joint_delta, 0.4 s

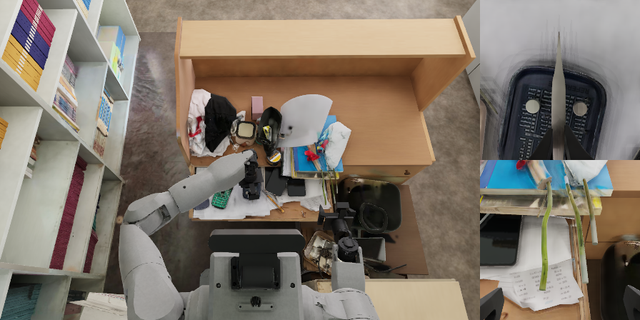R joints 40 -9 -15 132 -13 -36 6, 375 -331 125, 85 0 -53, 0 -100 0, 90. L joints 47 26 -73 -87 -29 -25 88, 487 -10 40, -20 -4 -98, -15 99 -1, 8. Camera 57 27 1351, 39 1 -92, 0 -100 -1

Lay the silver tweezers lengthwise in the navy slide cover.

R500500500500500500500499 L578463434584513363472492
